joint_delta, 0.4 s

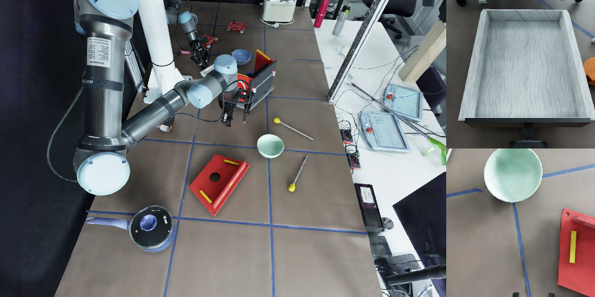R joints 52 -94 130 -87 123 62, 389 -429 231, 7 8 -99, -18 -98 -9, 32. L joints 5 -88 -114 -134 -62 -48, 193 214 37, 38 -32 -87, -65 -76 0, 27. Camera 404 -1125 1024, -3 57 -82, 100 7 1

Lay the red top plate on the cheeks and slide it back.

R529464472556523430499 L483484508504481509473
